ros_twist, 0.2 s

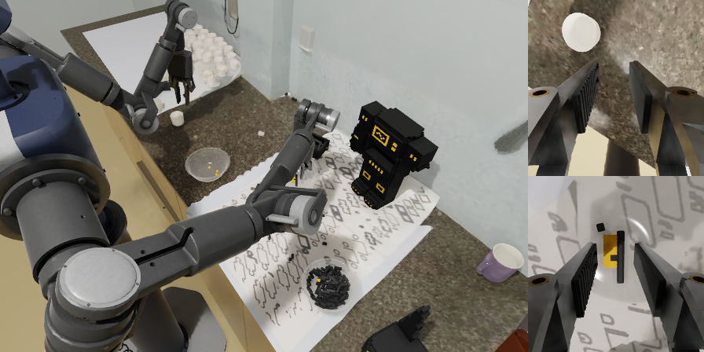R 635 -43 33, 13 16 -98, 79 -61 0, 32. L 453 416 141, -8 3 -100, 66 -75 -7, 26. Camera 83 -656 933, 38 55 -74, 83 -56 0

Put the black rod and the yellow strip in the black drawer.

right_twist: {linear: {x: -0.005, y: 0.007, z: -0.022}, angular: {x: 0.01, y: 0.01, z: -0.01}}
right_gripper: {position: 0.032}
left_twist: {linear: {x: 0.000, y: 0.000, z: 0.000}, angular: {x: 0.00, y: 0.00, z: 0.00}}
left_gripper: {position: 0.029}
